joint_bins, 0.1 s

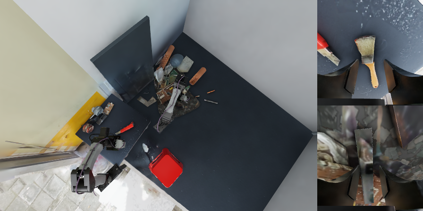R joints -67 166 82 -11 15 99, 125 -632 60, -27 -2 -96, -25 97 5, 44. L joints -45 96 53 -50 20 92, 162 111 373, -28 -20 -94, -67 74 4, 57. Camera -83 -146 1524, 19 -19 -96, -70 -71 0

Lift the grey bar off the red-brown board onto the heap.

128 128 128 128 128 128 128 128 128 129 127 128 128 166
